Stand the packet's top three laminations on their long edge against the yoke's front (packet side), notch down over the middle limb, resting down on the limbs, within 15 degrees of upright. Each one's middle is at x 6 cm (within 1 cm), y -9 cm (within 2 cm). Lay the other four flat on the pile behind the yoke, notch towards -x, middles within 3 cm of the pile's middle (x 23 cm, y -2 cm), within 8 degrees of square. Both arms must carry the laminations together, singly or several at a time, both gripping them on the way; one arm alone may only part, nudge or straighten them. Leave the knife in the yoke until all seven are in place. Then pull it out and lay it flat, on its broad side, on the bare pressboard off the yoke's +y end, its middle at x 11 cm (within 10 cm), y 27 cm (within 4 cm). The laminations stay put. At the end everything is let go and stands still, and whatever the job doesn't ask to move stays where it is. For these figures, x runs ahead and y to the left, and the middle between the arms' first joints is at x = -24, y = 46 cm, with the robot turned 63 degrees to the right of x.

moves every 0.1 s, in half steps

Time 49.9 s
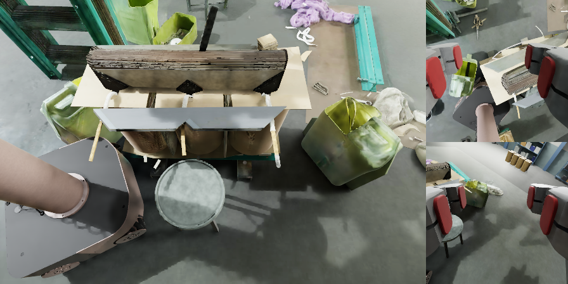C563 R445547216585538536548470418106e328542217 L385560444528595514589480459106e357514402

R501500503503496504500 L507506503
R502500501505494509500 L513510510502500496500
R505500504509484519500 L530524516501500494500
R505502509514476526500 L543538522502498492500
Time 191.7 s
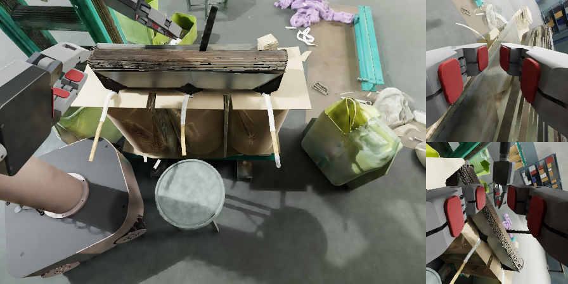C563 R422586341501535594549418530041e389562195 L462636428584552486531431435024e329546426

hold
hold
hold
hold
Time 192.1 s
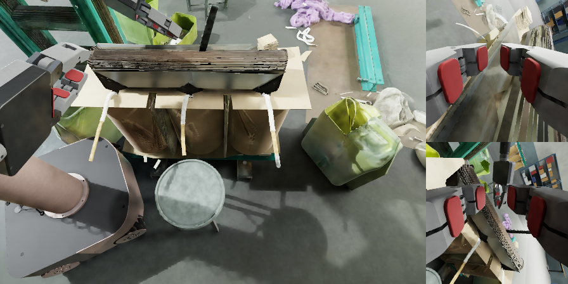C563 R422586341501535594549418530041e389562195 L462636428584552486531431435026e329546426

hold
hold
hold
hold
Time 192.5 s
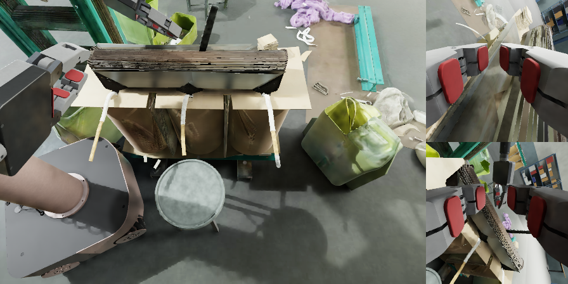C563 R422586341501535594549418530041e389562195 L462636428584552486531431435025e329546426

hold
hold
hold
hold
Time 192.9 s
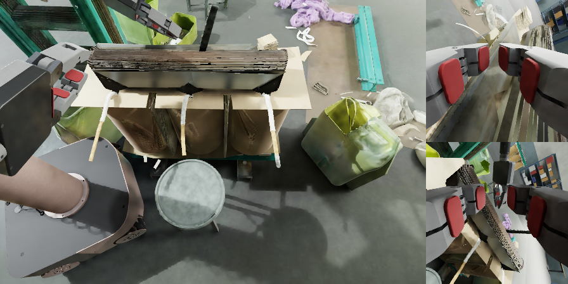C563 R422586341501535594549418530041e389562195 L462636428584552486531431435024e329546426

hold
hold
hold
hold
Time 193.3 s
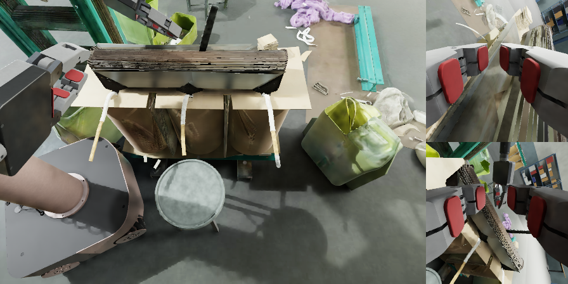C563 R422586341501535594549418530041e389562195 L462636428584552486531431435023e329546426

hold
hold
hold
hold
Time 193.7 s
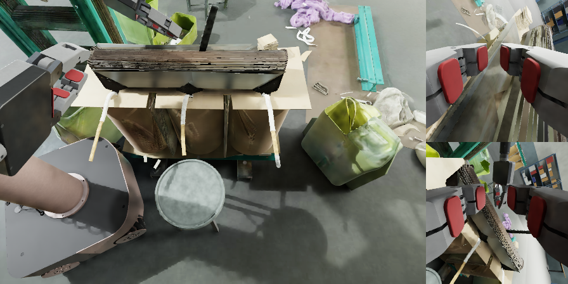C563 R422586341501535594549418530041e389562195 L462636428584552486531431435026e329546426

hold
hold
hold
hold
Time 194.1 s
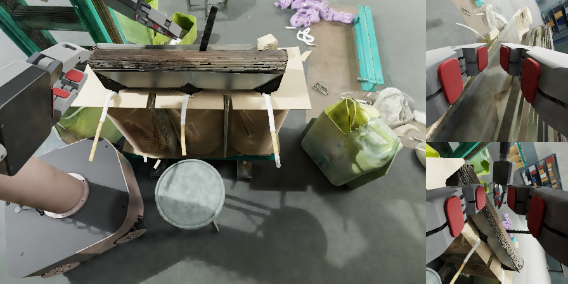C563 R422586341501535594549418530041e389562195 L462636428584552486531431435026e329546426

hold
hold
hold
hold
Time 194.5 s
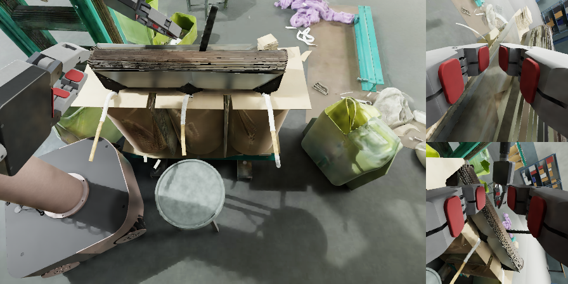C563 R422586341501535594549418530041e389562195 L462636428584552486531431435023e329546426

hold
hold
hold
hold
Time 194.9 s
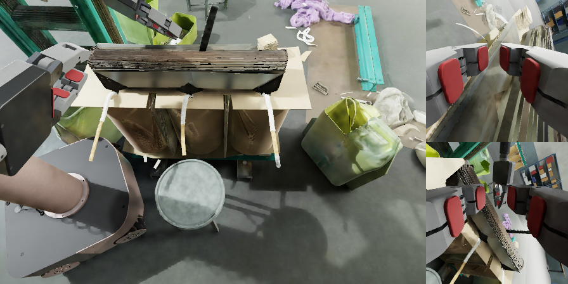C563 R422586341501535594549418530041e389562195 L462636428584552486531431435024e329546426

hold
hold
hold
hold
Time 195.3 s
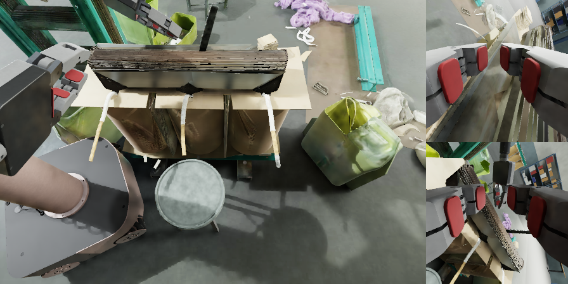C563 R422586341501535594549418530041e389562195 L462636428584552486531431435026e328546426

hold
L497500492501496507500
L492504483501492512500
L488504474499486515500
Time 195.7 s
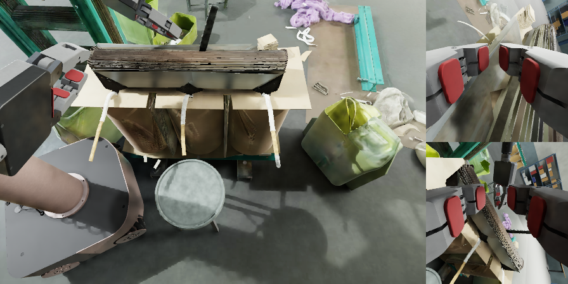C563 R422586341501535594549418530041e389562195 L461636426581557490539434436025e324549426

L484506468498482519500
L487502463499484517500
L488504465499484517500
L492506474499488513500
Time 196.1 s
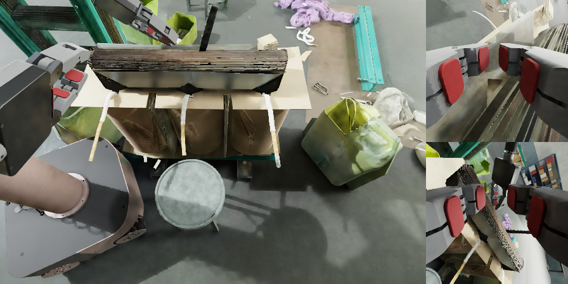C563 R422586341501535594549418530041e389562195 L458637421574568500555440442023e323552422

L497506483498494508500
L499508493
L502506496
L500508500
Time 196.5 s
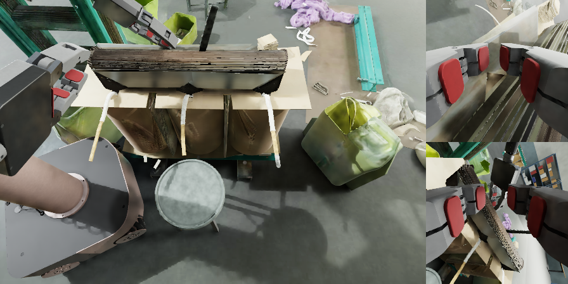C563 R422586341501535594549418530041e389562195 L457639419572570501558441443024e324552420

L500508500
L501506503
L503506504
L504502506
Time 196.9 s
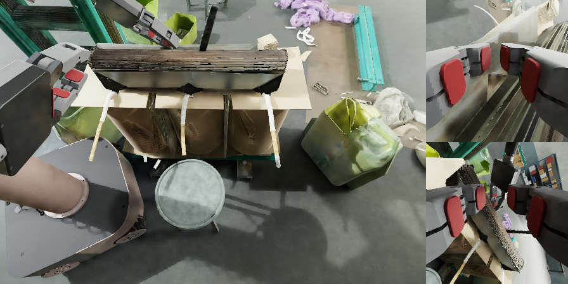C563 R422586341501535594549418530041e389562195 L458640419572569501557441443024e325552420

L507502510
L507500512
L507500512
L508500511
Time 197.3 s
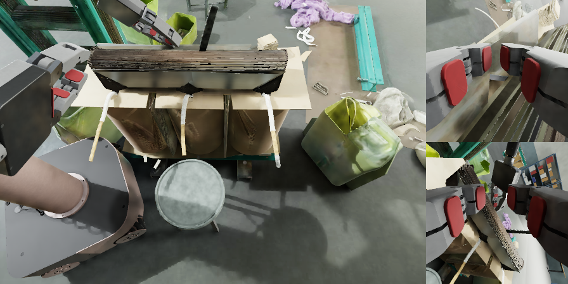C563 R422586341501535594549418530041e389562195 L460640421572569501558441444024e327550420

L508500511
L505494509
L504488506
L501476503
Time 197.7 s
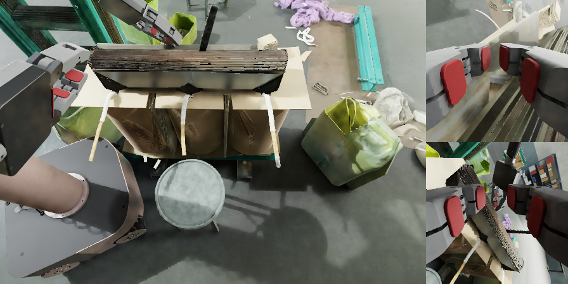C563 R422586341501535594549418530041e389562195 L460639423572570501558441444024e328549421

L500464500
L500466500
L499472502
L500484500
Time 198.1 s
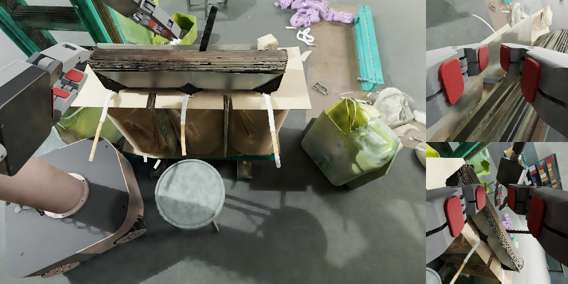C563 R422586341501535594549418530041e389562195 L460632423572570501558441444025e327548425

L502496501e496506494
hold
hold
hold
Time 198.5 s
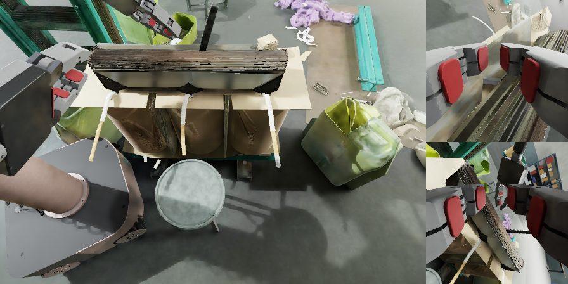C563 R422586341501535594549418530041e389562195 L461632424572570501558441443026e327548424

hold
hold
L499478497506504496536
L500456496513510495537
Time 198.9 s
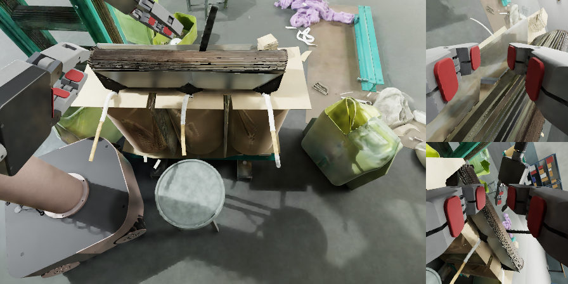C563 R422586341501535594549418530041e389562195 L461628423573569501556442441056e325549425

L498436495520518494511
L500416491527522490500
L508412479532524488500
L513418473536528490500
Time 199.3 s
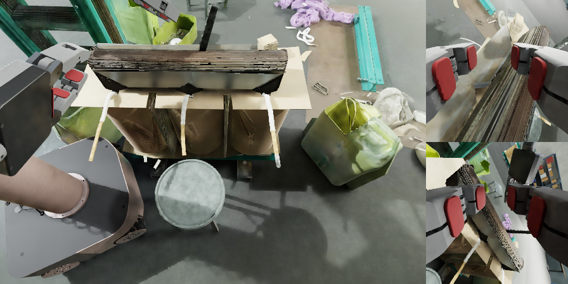C563 R422586341501535594549418530041e389562195 L461613420577564503543452424062e322547431

L528428455539532487500e506504487
L539440441543534485500e513516467
L545452428542534486500
L551458424544536485500
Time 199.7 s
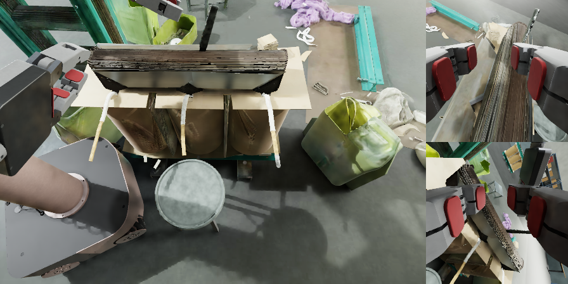C563 R422586341501535594549418530041e389562195 L470599407584554501513481403062e326548427

L555470435536530488500e532504455
L555478444528522491500e534506445
L556494460516512494500
L557508472508506497500
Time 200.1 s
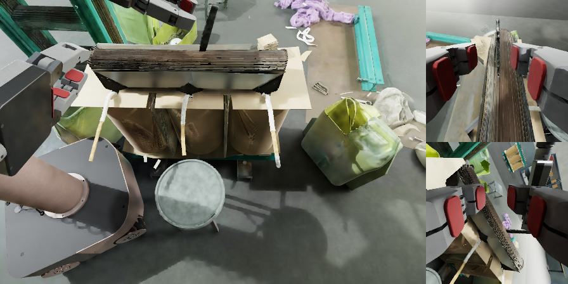C563 R422586341501535594549418530041e389562195 L480597396587549497497498400061e333547418

L545512484
L535508488
L518502495e511498472
L504500500e501504485
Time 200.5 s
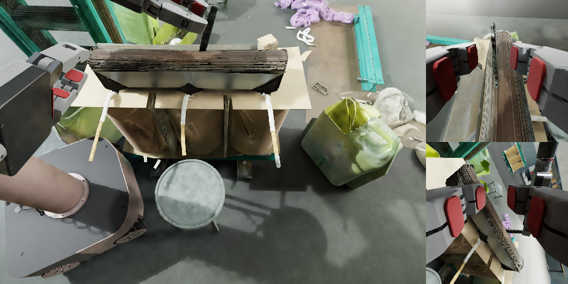C563 R422586341501535594549418530041e389562195 L488598394587549497497501400060e339545411

hold
hold
hold
hold
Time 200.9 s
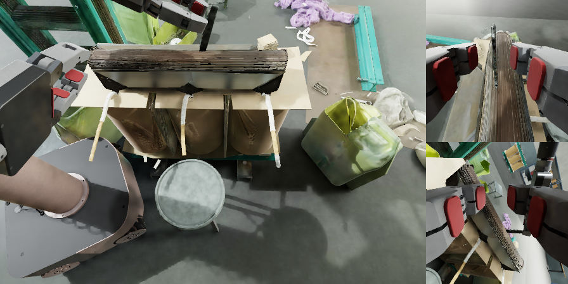C563 R422586341501535594549418530041e389562195 L488598394587549497497500400060e339545411

hold
hold
hold
hold
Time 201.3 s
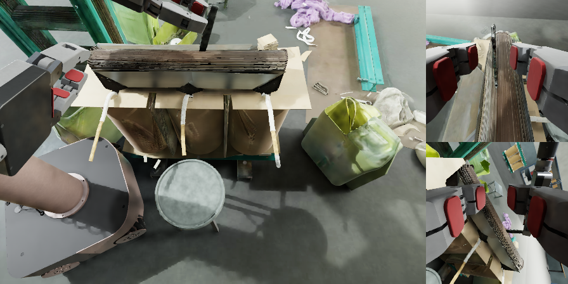C563 R422586341501535594549418530041e389562195 L488598394587549497497500400060e339545411

hold
hold
hold
hold
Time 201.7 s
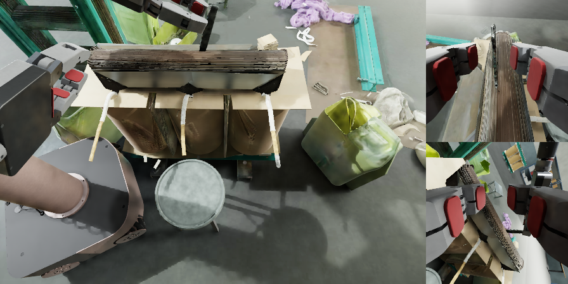C563 R422586341501535594549418530041e389562195 L488598394587549497497500400059e339545411

hold
hold
hold
hold
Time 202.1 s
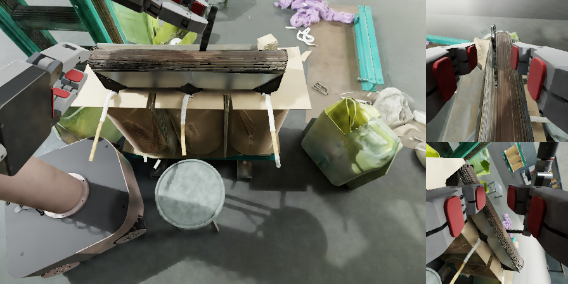C563 R422586341501535594549418530041e389562195 L488598394587549497497500400060e339545411

hold
hold
hold
hold
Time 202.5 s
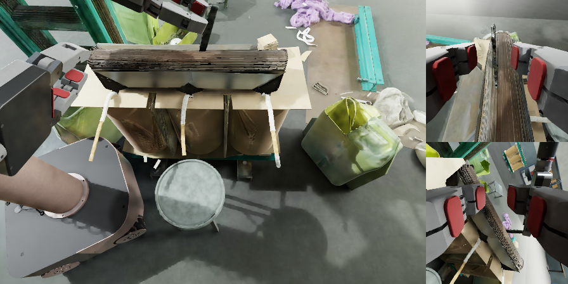C563 R422586341501535594549418530041e389562195 L488598394587549497497500400060e339545411

hold
hold
hold
hold
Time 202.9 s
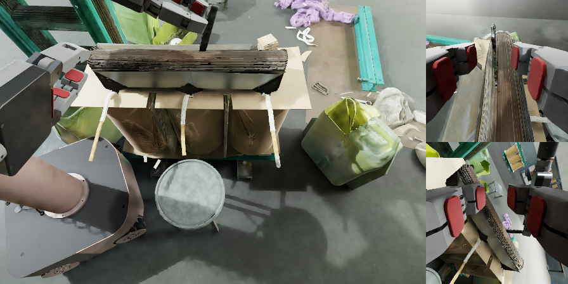C563 R422586341501535594549418530041e389562195 L488598394587549497497500400062e339545411

hold
hold
hold
hold
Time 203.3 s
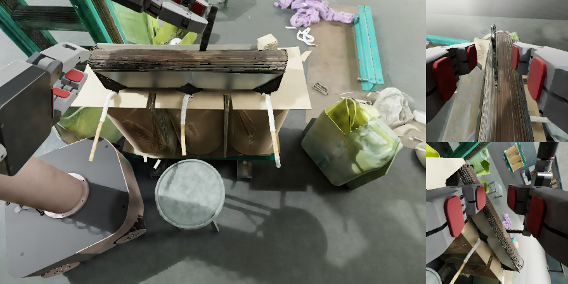C563 R422586341501535594549418530041e389562195 L488598394587549497497500400062e339545411

hold
hold
hold
hold
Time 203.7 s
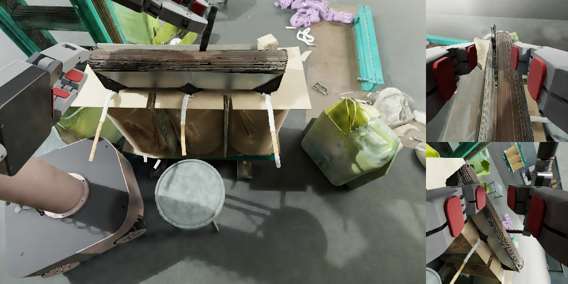C563 R422586341501535594549418530041e389562195 L488598394587549497497500400062e339545411

hold
hold
hold
hold
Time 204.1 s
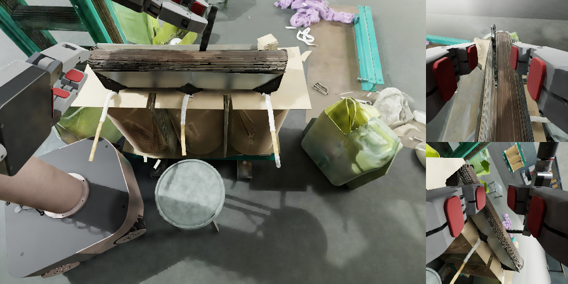C563 R422586341501535594549418530041e389562195 L488598394587549497497500400059e339545411

hold
hold
hold
hold
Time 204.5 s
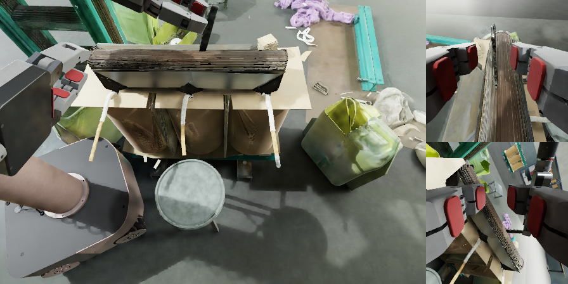C563 R422586341501535594549418530041e389562195 L488598394587549497497500400060e339545411

hold
hold
hold
hold
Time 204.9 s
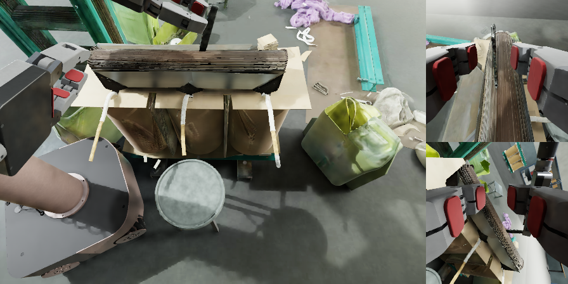C563 R422586341501535594549418530041e389562195 L488598394587549497497500400060e339545411

hold
hold
hold
hold
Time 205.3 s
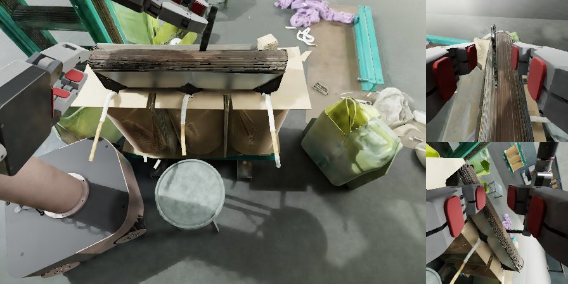C563 R422586341501535594549418530041e389562195 L488598394587549497497500400060e339545411

hold
hold
hold
hold
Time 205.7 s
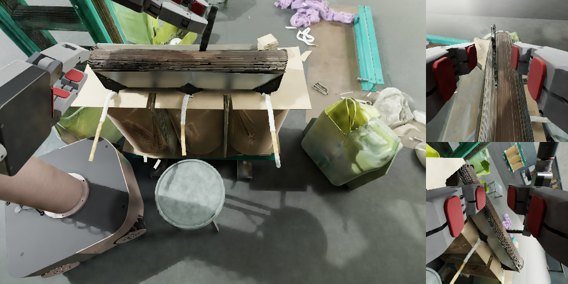C563 R422586341501535594549418530041e389562195 L488598394587549497497500400062e339545411

hold
hold
hold
hold
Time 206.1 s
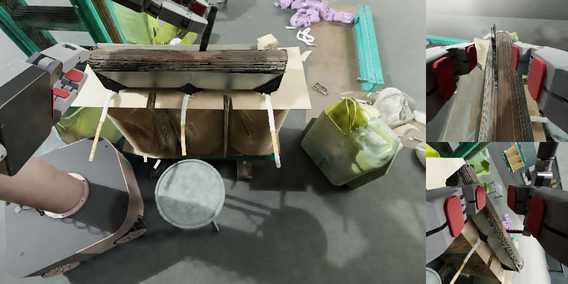C563 R422586341501535594549418530041e389562195 L488598394587549497497500400062e339545411

hold
hold
hold
hold
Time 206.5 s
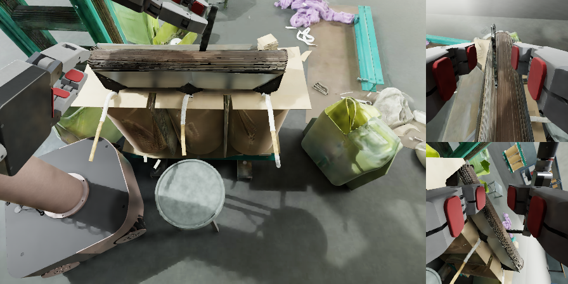C563 R422586341501535594549418530041e389562195 L488598394587549497497500400062e339545411

hold
hold
hold
hold
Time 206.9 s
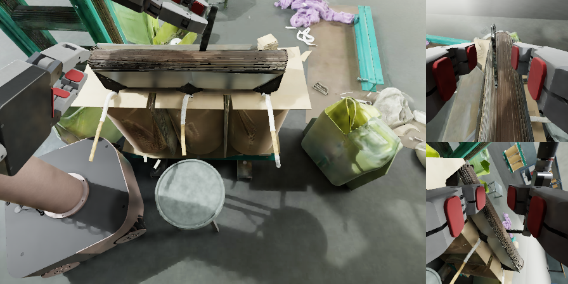C563 R422586341501535594549418530041e389562195 L488598394587549497497500400062e339545410

hold
L514508498500500500460
L529516498500500500460
L533520500500500500487
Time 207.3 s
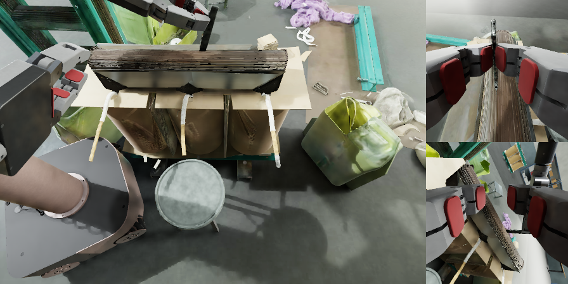C563 R422586341501535594549418530041e389562195 L490601394587549497497500400012e341544407

L536516499498500499495
L500500500500500500500
L500500500500500500500
L511496510
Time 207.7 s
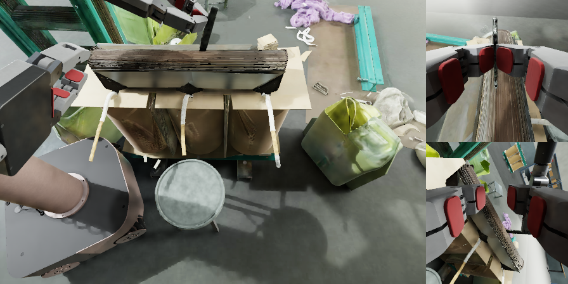C563 R422586341501535594549418530041e389562195 L490601393587549497497499400006e341544407

L498498519
L492484518
L492492507
L497496501
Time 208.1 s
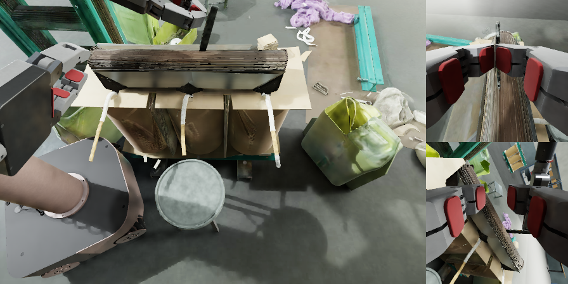C563 R422586341501535594549418530041e389562195 L489599395587549498498500400006e339545409

hold
hold
hold
hold
L500500500500500500540
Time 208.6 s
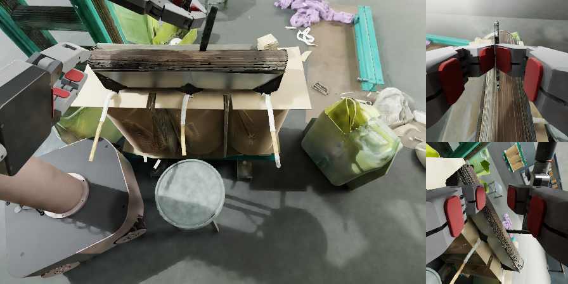C563 R422586341501535594549418530041e389562195 L489599395587549498498500400020e339546409

L500500500500500500540
L500500500500500500513
L502500501
L509502500
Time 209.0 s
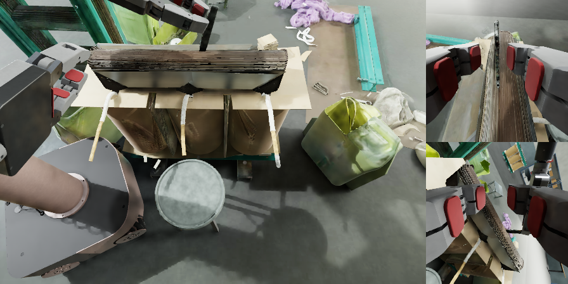C563 R422586341501535594549418530041e389562195 L489600395587549498498500400046e339545408

L514502498498502499500
L521502499
L524506500
L521504497
